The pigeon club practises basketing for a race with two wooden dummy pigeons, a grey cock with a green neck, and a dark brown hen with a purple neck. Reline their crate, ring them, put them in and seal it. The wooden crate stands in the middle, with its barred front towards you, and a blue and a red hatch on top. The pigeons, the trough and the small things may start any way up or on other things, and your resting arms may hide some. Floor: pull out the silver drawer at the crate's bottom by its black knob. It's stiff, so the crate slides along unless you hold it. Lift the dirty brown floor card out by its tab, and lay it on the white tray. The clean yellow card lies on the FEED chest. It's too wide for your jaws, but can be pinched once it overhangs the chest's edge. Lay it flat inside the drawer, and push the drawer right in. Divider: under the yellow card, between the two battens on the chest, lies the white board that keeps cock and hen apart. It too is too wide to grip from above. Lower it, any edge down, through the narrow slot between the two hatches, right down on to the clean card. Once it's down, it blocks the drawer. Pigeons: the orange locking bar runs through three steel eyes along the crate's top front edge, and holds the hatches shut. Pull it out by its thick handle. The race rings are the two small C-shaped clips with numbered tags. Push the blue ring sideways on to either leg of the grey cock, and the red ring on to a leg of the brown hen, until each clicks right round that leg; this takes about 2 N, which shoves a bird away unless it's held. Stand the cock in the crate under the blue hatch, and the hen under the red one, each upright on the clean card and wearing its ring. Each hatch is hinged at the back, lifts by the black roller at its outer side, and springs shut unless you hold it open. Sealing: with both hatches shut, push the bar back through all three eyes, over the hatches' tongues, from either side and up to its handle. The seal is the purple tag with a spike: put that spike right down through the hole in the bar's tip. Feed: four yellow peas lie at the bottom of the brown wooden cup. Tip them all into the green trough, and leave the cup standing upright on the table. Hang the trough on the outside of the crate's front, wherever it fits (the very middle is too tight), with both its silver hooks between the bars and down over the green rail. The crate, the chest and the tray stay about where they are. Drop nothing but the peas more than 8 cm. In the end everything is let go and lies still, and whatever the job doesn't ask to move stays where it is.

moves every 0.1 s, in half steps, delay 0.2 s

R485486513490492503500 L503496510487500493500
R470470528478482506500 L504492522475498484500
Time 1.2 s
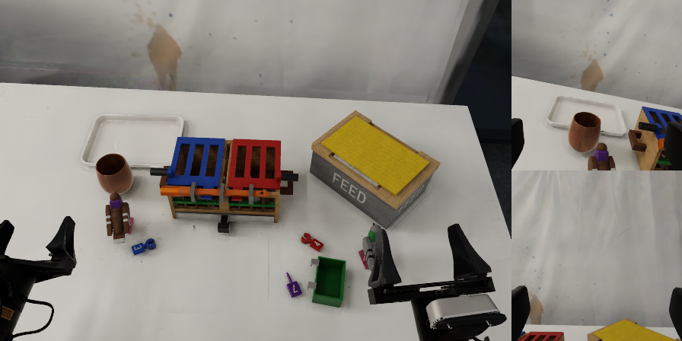C550 R556627330488469594599508515100 L416647345505504600599483496100

R455460540470476506500 L509488533464496479500
R449458546468476506500 L511488539462496475500
R446464552464476507500 L516494545462496473500
R442470557464476507500 L516498547462494473500
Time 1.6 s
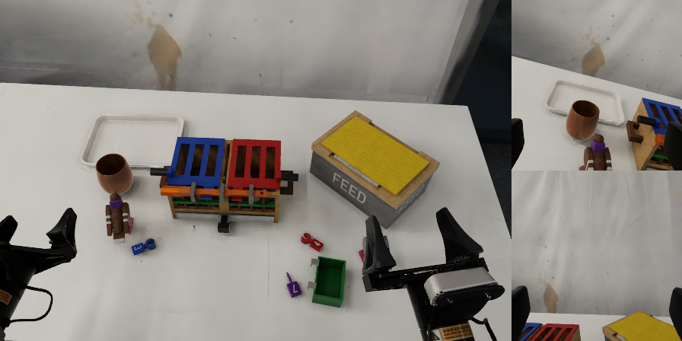C550 R550622336479481596596512524100 L417646349505521598597475500100

R438476557464478507500 L518502549464494475500
R436480559464480507500 L518504549466494477500
R446486548470484504500 L517506541475496482500
R444494549470486502500 L517508539477496484500
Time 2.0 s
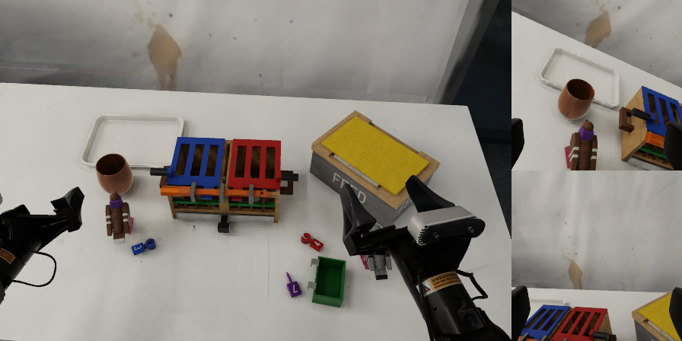C550 R540618345467500595592521532100 L419646357507540591592462510100

R438502551470486502500 L517512541477496482500
R439504547472488502500 L517510539478496482500
R439520541472492498460 L519512539478496480460
R443534537471494494460 L519514537478494478460
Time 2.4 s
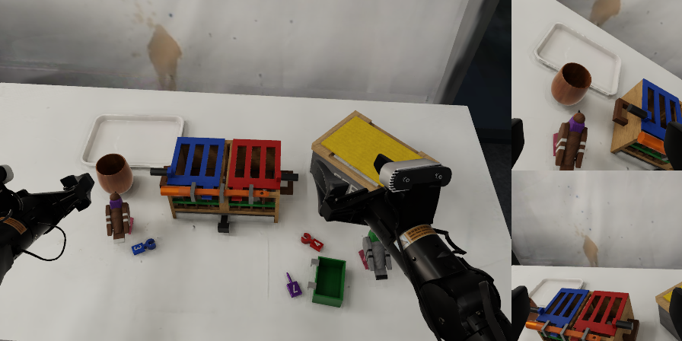C550 R530617353460515590589528535100 L422648363510551585587454517100

R460530525481500493471 L512510527487496485460
R462532523483504493490 L512510525487496485475
R460544523481506491500 L512512527487494483488
R458556523481508489500 L516514529484494479500
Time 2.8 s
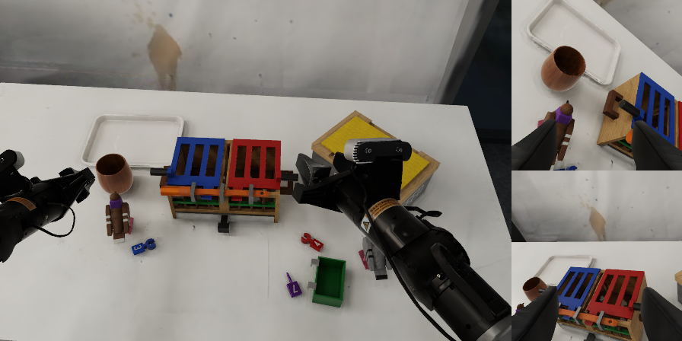C550 R522624358458529586589531533057 L425651367514558580582448524043

R460566521479510488500 L518516529484492477500
R462570521479510486500 L520516529484492475500
R462568521481510485500 L520516527486490473500
R461568519481510485500 L520516527486490473500
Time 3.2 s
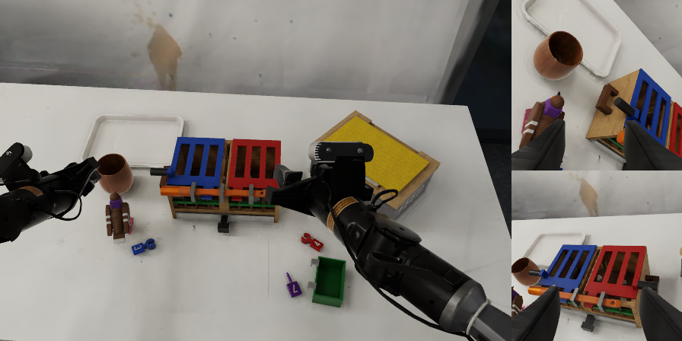C550 R515636361463543582592529526056 L428653371518563575574441532041

R461568519479510486500 L518516525486490473500
R461570519479510486500 L518514525486490475500
R461570519479508486500 L520514525486490475500
R459572517479510488500 L520516525486490473500
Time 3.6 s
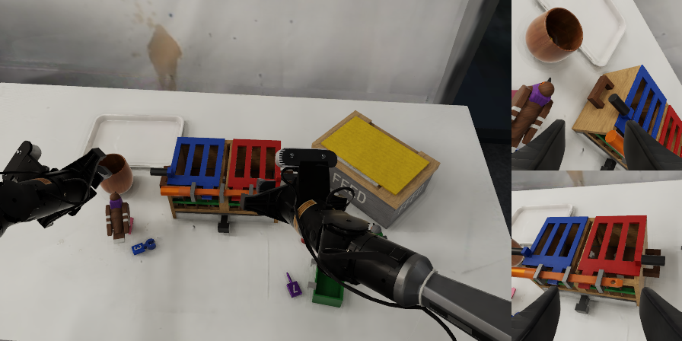C550 R508648364471556577595524519056 L431657375524567570562434542041

R459572515479510488500 L520518525486490473500
R459572515479510488500 L520518525486492473500
R461572517477510488500 L520516525486492473500
R461572515477510488500 L520516525486492473500
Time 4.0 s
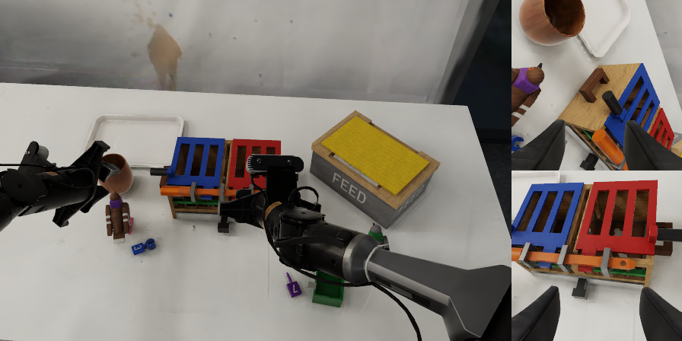C550 R500661366478567571597519512056 L434661378530569566550430551041

R461572515479508486500 L520516525488490475500
R459574513479508484500 L522516524486490475500
R459574513477508484500 L522516524486492473500
R461572513477508484500 L522516524486492473500
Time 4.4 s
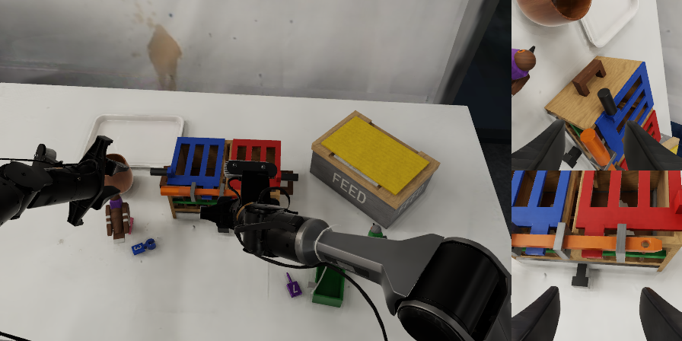C550 R493674369486577562599514505056 L437664381536569563536428559041

R463568511479506486500 L520514523488492475500
R469560508481504487500 L518512521490494477500
R474550506485504489500 L516510519490494481500
R478540506487504491500 L513508517493496485500
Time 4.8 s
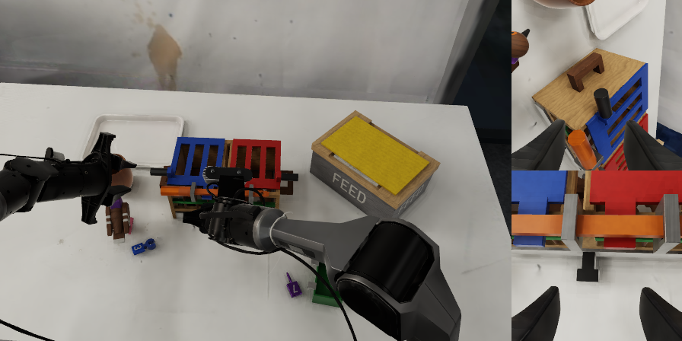C550 R487686371494585552600507499056 L440667384542568560523428566041

R482532505489504491500 L511506515495496486500
R486524503491502493500 L509504511495498488500
R494514500494500494500 L509504513495498488500
R498506498 L511506515493496487500
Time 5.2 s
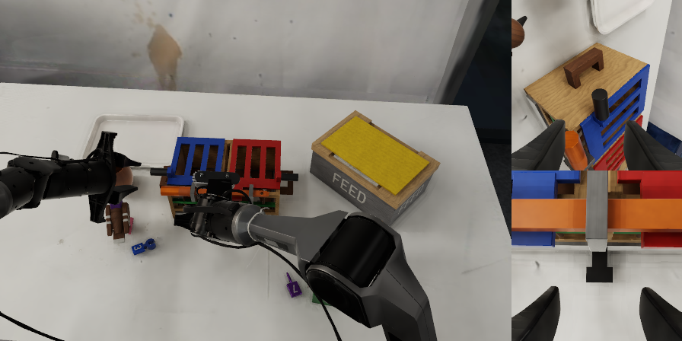C550 R483692372499588547600503497056 L442668386545567559516429569041

L513508515493496485500
L513508515493496485500
L513508515493496485500
L509506513495496486500
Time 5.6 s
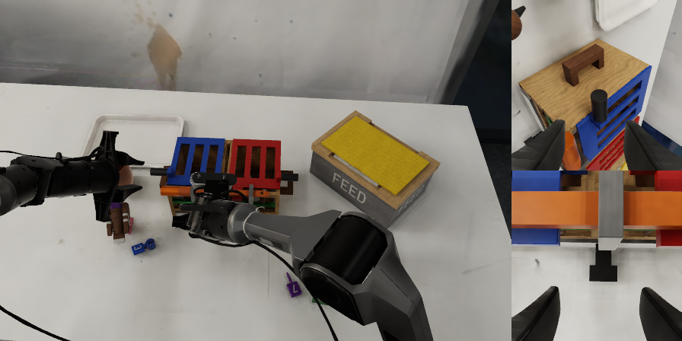C550 R483693372499589546600503497056 L444670388548566557509431572041

L507502510497498490500
L505500508
L502500506
L500500506
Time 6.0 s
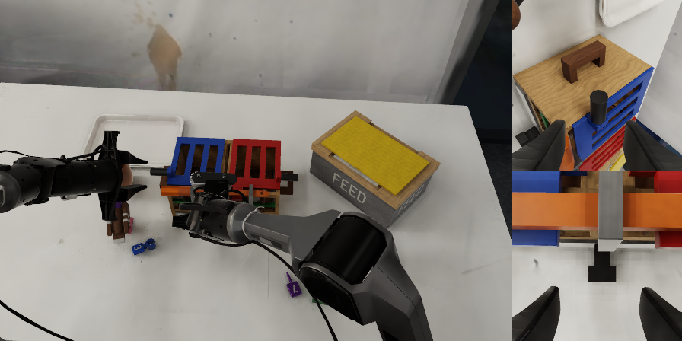C550 R483693372500589546600502497056 L445670389550565557504433574041

L500500504
L502500504
L502500504
L502500504
L502500504
L502500504
L500498504
L500498504
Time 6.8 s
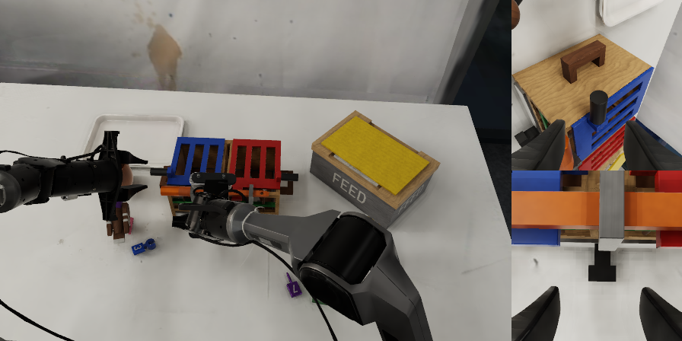C550 R483693372500589546600502497056 L445671389551565557504433574041

hold
hold
hold
R503520510 L509510511
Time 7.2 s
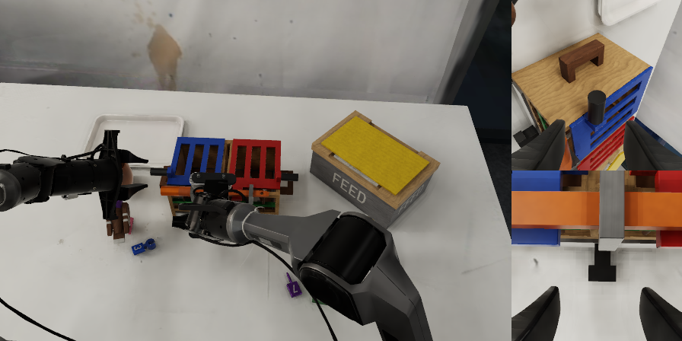C550 R483693372500589546600502497056 L445670389551565557504433574041

R504538520 L520520521
R502546524498500498500 L526528528
R502542528 L529530532
R502530528 L522524526
R502522524 L516518521
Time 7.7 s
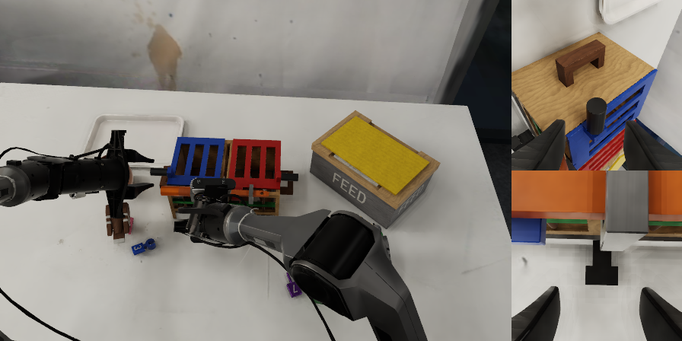C550 R484701373502590543600499497056 L448674393552565556503433574041

R499512518 L511516515
R499502514 L509514515
R499498512504500504460 L507510510
R501496512504500504460 L502506506
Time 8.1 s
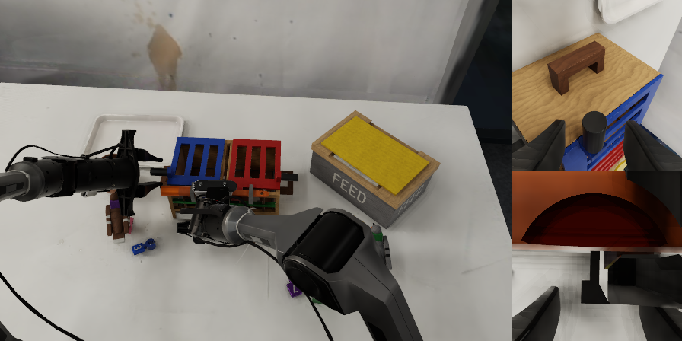C550 R484704375502590543600499497056 L451677396552564556503433574041

R501496510504502502460
R501498508502502502476
R501498510502502502476
R501498510502502502476
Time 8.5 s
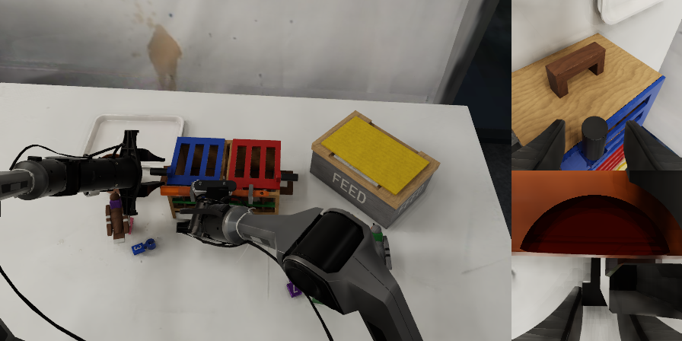C550 R484704375502590543600499498024 L451678396552564556503433574041

R501498510 L500502500500500502460
R501498510 L500500500500502502460
R501498510 L500500500500502502475
R501496510 L500500500500500500486
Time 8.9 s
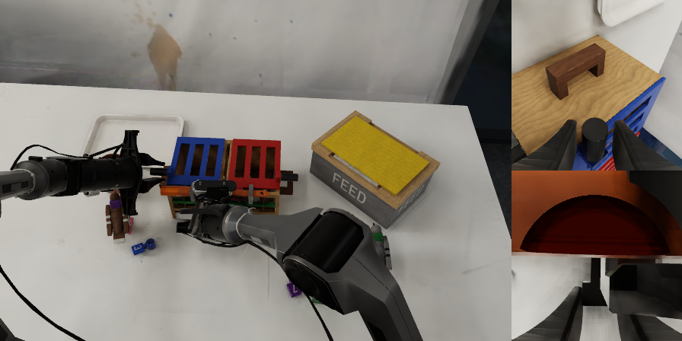C550 R484704375502590543600499498024 L451678397551565557503433574015

R501498508 L500498500500500500486
R501498508 L500500500500500500486
R498498500 L498500504
R497498492 L495498508
R498498494 L494498506
R495498488 L497498508
R497498482 L495498508
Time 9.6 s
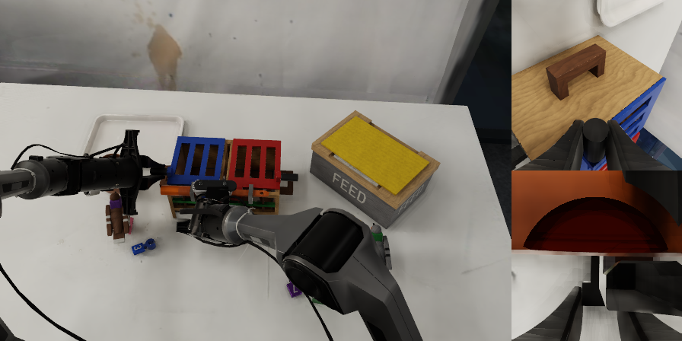C550 R484704376502590544600500496024 L451678397551565556504433574015

R496498480 L493498511
R494498476 L493498509
R492498471 L492498507
R492498469 L492498507
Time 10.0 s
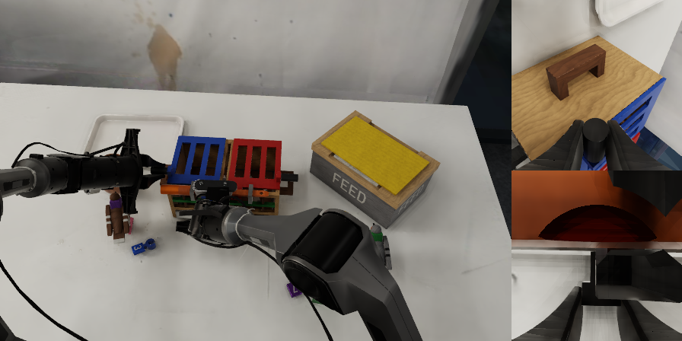C550 R483704376502589545600501495024 L451678397551565556505433574015

R492498469 L492498507
R492498471 L492498507
R492498471 L492498507
R492498471 L492498507
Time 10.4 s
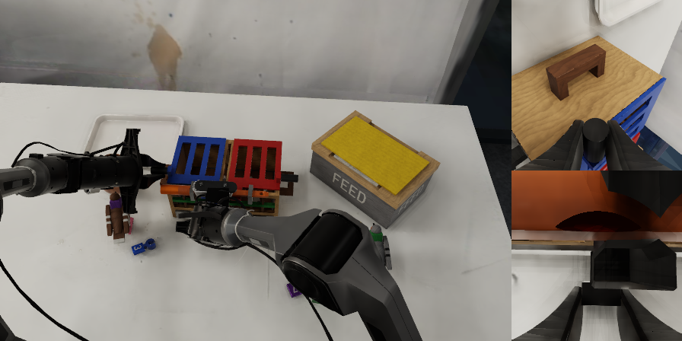C550 R483704375502589546600501494024 L451678397552565556505433574015

R492498471498494500490 L492498507
R492498471 L494498506
R492498473 L492500507
R492498475498494498490 L492500507
